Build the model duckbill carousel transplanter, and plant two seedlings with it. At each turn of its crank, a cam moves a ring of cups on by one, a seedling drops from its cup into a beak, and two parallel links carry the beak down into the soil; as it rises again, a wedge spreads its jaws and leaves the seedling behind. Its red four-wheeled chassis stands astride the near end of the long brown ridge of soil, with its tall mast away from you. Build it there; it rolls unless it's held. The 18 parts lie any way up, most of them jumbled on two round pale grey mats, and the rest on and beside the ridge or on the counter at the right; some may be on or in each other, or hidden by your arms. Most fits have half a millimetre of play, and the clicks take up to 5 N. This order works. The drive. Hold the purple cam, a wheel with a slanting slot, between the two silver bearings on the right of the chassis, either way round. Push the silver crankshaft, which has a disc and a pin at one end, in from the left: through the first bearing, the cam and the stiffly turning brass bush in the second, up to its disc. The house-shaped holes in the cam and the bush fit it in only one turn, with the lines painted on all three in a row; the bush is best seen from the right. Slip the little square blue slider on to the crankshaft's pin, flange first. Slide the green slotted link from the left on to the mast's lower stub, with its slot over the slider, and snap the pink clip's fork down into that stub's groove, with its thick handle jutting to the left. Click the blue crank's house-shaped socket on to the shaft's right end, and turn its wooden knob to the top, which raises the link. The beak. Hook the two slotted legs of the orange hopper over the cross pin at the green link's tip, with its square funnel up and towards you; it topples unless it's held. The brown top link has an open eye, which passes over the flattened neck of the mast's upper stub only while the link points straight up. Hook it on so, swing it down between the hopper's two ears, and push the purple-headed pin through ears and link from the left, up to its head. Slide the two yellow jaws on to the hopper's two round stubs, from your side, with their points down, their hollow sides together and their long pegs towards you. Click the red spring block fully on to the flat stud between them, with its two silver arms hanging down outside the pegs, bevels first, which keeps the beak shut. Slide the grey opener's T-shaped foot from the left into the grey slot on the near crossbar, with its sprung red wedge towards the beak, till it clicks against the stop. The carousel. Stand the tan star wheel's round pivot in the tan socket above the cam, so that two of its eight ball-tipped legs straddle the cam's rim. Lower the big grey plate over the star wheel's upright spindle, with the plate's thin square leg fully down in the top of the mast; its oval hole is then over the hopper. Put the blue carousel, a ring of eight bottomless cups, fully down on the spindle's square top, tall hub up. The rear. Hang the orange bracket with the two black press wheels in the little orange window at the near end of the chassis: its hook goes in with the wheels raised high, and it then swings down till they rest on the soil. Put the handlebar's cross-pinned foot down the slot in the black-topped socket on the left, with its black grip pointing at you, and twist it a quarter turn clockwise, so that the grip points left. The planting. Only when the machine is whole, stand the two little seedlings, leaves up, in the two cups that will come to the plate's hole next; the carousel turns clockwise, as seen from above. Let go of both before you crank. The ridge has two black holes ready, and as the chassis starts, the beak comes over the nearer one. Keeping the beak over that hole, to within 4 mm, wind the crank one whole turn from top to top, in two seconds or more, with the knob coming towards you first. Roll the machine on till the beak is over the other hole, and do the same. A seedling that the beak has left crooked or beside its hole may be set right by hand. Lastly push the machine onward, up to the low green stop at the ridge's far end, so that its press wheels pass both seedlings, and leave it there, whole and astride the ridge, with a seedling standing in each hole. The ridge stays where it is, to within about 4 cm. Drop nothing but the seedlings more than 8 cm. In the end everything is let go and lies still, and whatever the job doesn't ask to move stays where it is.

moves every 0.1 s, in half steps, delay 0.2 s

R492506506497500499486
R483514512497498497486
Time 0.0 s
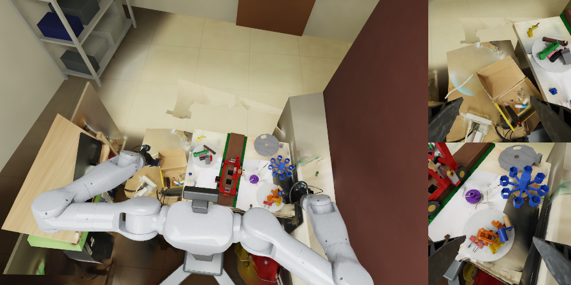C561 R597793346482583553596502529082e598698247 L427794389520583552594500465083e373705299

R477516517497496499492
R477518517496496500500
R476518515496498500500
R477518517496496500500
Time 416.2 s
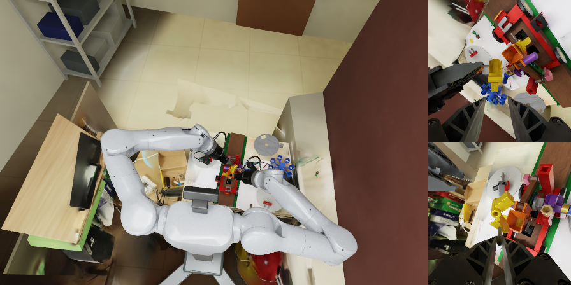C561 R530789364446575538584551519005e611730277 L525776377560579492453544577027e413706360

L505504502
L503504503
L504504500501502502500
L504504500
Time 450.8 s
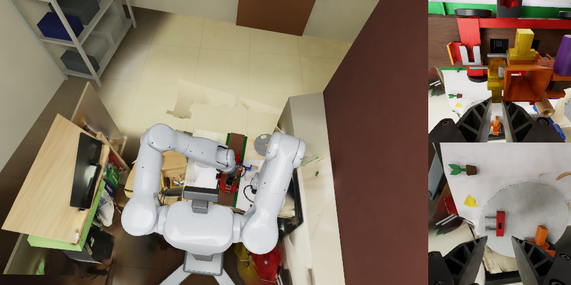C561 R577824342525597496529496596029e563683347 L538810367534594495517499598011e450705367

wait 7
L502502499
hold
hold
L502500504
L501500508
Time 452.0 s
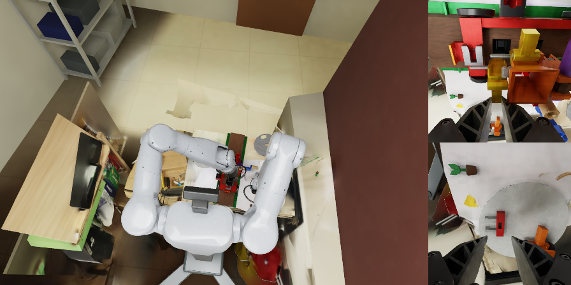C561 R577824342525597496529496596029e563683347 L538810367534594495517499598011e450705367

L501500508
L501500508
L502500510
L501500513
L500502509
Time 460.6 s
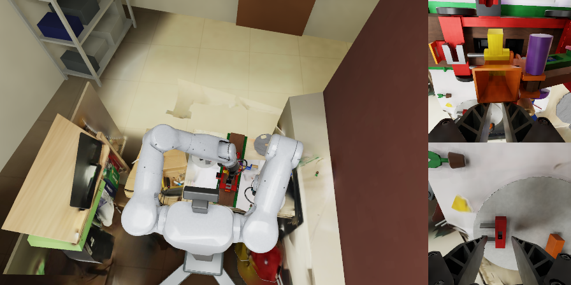C561 R580833342526596494531498595029e565693350 L539810374534594495517499598011e452705367

R500506500
R500506500
R501506502
R501506502
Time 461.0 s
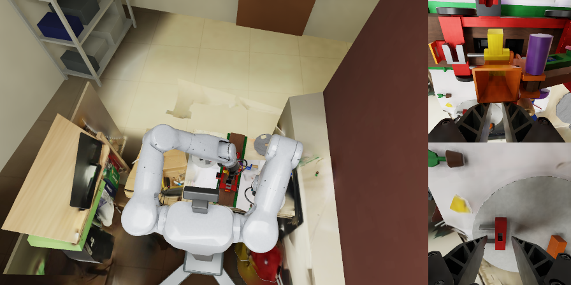C561 R580834342526596494531498595029e565694351 L539810374534594495517499598011e452705367

R500506500
R498504501
hold
R499502503498500501471
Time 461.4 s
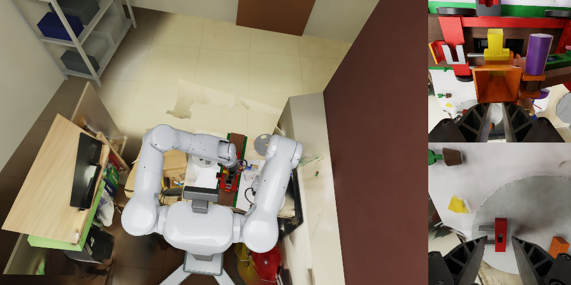C561 R580835342526596494531498595029e565695351 L539810374534594495517499598011e452705367

R499502503498500501471
R499500503500500500485
R498500501500500500489
R498500501500500500489
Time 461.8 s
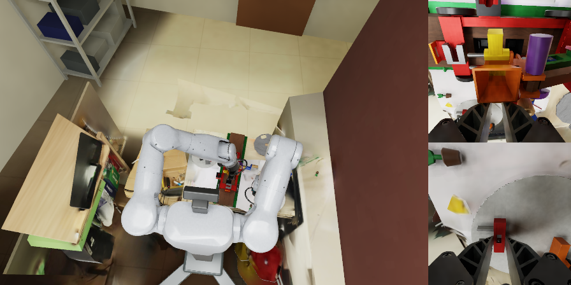C561 R580835342526596493531498595013e565695351 L539810374534594495517499598011e452705367

R498500501500500500489
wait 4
R500488500 L500500500500500500514
R500476500 L500500500500500500513
R501470502501498502490 L500500500500500500510
R503468501
R503470501
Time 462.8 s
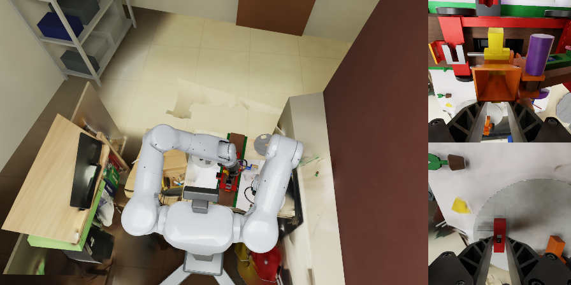C561 R579833342525597494531498595013e565692350 L539810375534594495517499598022e452705367

R494474507502494504490
R487476510504490509490
R484476509505488511490
R487476510504488509490
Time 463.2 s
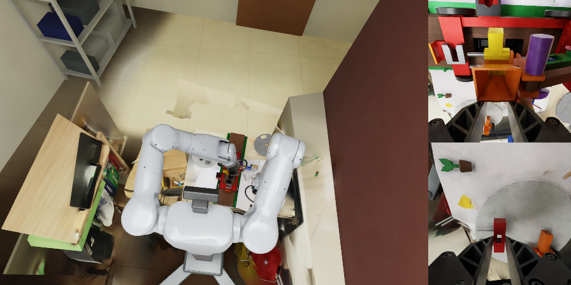C561 R578828343522597496527498596013e565687348 L539810375534594495517499598023e452705367

R490482507503492507490
R480476513508486514490 L494484501
R467466519510478522490 L487468501
R465460524511474524490 L486458502
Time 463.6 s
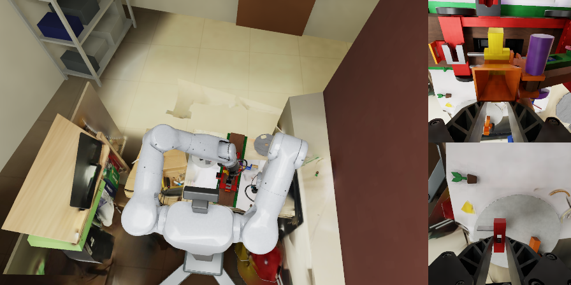C561 R574824345515599501518497598013e565681345 L539809375534594495517499598023e452705367

R466460526512474523490 L486458502
R465460524512476523490 L481448502
R463460525512476523490 L477436502
R464460527512474523490 L479440503489500496539
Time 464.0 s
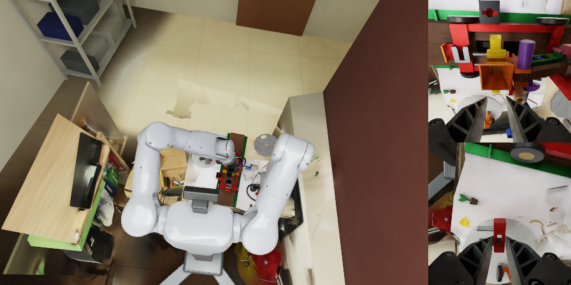C561 R566816350496599509500491600013e566675340 L536802375534594495517499598023e448699366

R464460527512474523490 L481448502480500494539
R475468522510480517490 L486468508480498494525
R484476518508486512490 L493484510482498495506
R485480515506488513490 L493494503483500497500
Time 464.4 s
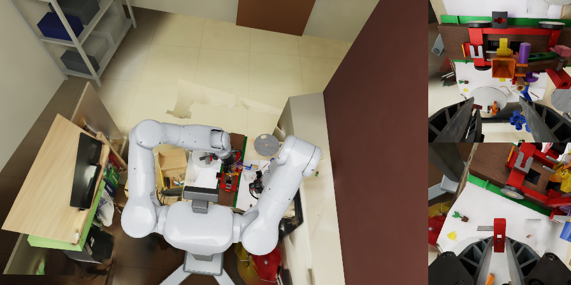C561 R557809354477596514482481597013e568670335 L532791374536592485518508598058e442694365

R483480516506488513490 L492496501483500497500
R493488510505494506490 L495496504490498498500
R492488510505494506490 L495496504488498497500
R485484511505490511490 L495494498483500497500
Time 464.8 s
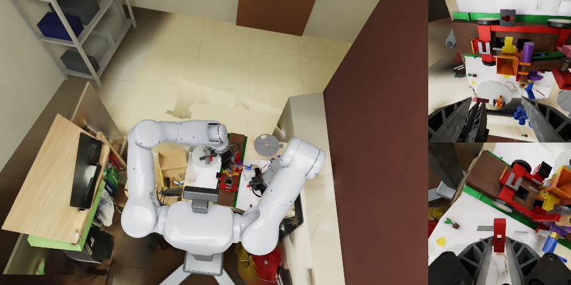C561 R553805357467593515475476594013e570669332 L531789375539589475519519596061e441695365

R482480514506488513490 L493496503483498497500
R482480514508488512490 L495494502482500495500
R490486511505492506490 L495498502488500497500
R490486511503492507490 L495498504490498498500
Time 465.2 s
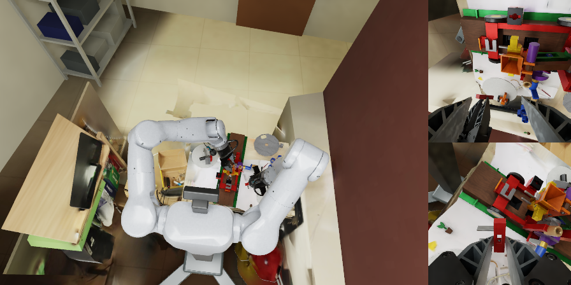C561 R550802359459590515470471591013e572669331 L531787374541584465520529594061e440697366

R483482512505488511490 L496496500486500498500
R482482514508488512490 L494494501481500497500
R482480514508488512490 L494496501480500496500
R489486509503492507490 L498498501489498496500
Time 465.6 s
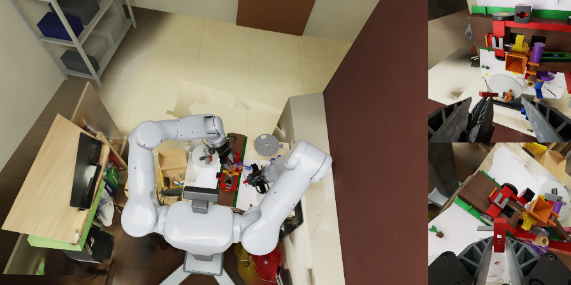C561 R547799361452587515465466587013e574669330 L530786375543579457520538590061e440700366

R490486511503492507490 L498500501490498498500
R483484512505488511490 L495494498483500497500
R482482514508488512490 L496494500481500497500
R482482513505488511490 L496496500483500497500
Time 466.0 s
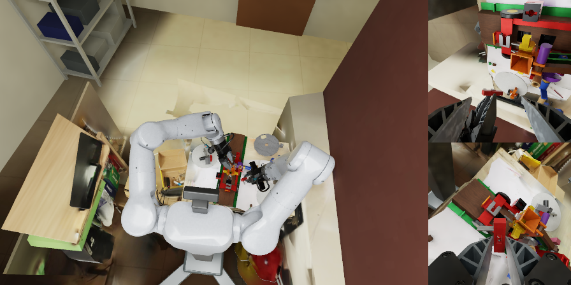C561 R543796363445583513461461583013e576669329 L529785375545573449521547586061e441703367

R488488508503492507490 L497498499490500498500
R493490508503492507490 L496500502490500498500
R488488508504492509490 L497494497488500497500
R487488510504492509490 L497498499488500497500
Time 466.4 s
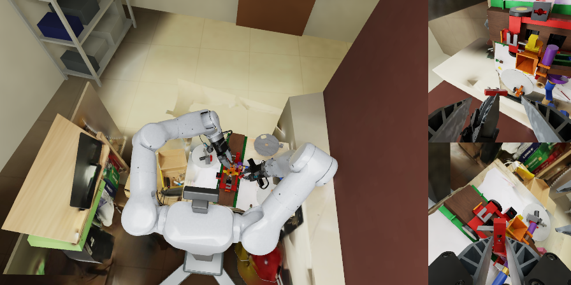C561 R540793365439578511457455578013e578671328 L528783375546567442523554581061e442706368

R487490506503492507490 L497496499488500497500
R490490507503492507490 L497498499488500499500
R492490506503492507490e524512489 L497498499490500498500
R494494507502496505490e524512489 L499500498493500499500
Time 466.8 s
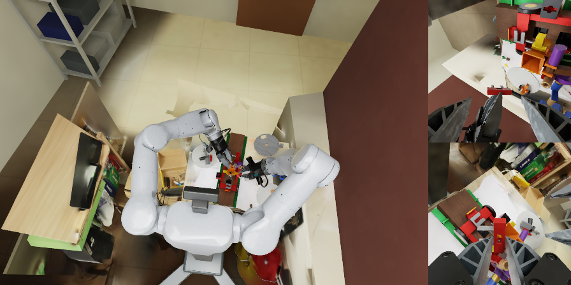C561 R537791367434574509455451574013e581672328 L528782375548561436524561576061e443709368

R494494505502496505490
R495494502502496504490
R495494502502496504490
R495494502502496504490
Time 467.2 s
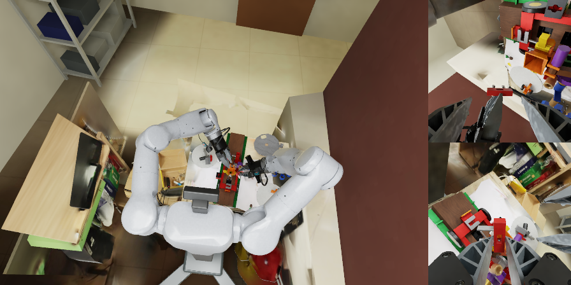C561 R535789368431572508454447571013e584674327 L527782375548558434524563573061e444710368

R495494504502496504490
R496496502502496504490e518512492
R496496502e520514491
R496496502500498504490
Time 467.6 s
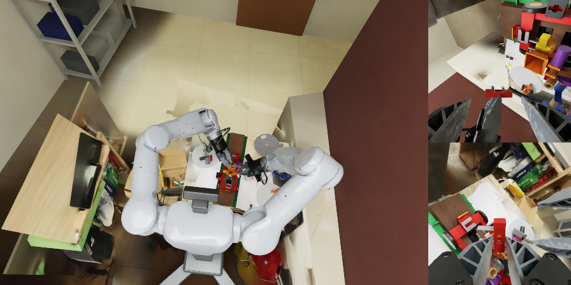C561 R534788369429570507453445569013e584675327 L527782374548558434525563573061e444711368

R497496503
R499498503501498502490
R498498501501496502490
R498498501502496504490
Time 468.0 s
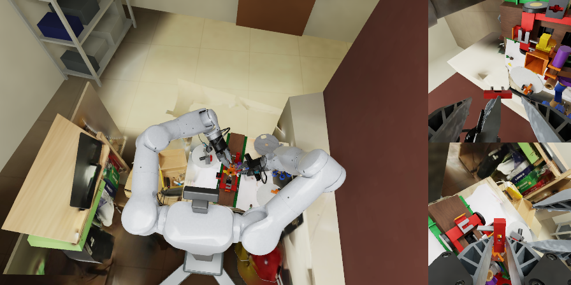C561 R533787369427568506453444568013e587677326 L527782374548558434524564573061e444711368

R496498502e516512493
R496496502
R497496503502498504490
R499498503
